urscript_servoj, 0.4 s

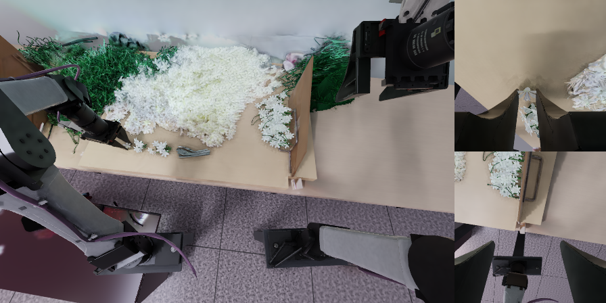R joints -10 86 111 -87 -6 -11, 279 -271 319, 48 1 -88, 3 -100 0, 87. L joints 25 120 84 -56 1 -48, 331 352 16, -3 -3 -100, 96 -30 -2, 22. Camera 52 2 564, 41 -3 -91, -3 -100 2
servoj([-0.1827, 1.4989, 1.9318, -1.5154, -0.0972, -0.1841]) # right
rq_move(0) # right
servoj([0.4312, 2.1004, 1.4593, -0.9723, 0.0161, -0.8363]) # left
rq_move(191) # left

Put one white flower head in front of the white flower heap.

servoj([0.4280, 2.0899, 1.4545, -0.9714, 0.0024, -0.8401]) # left
rq_move(211) # left
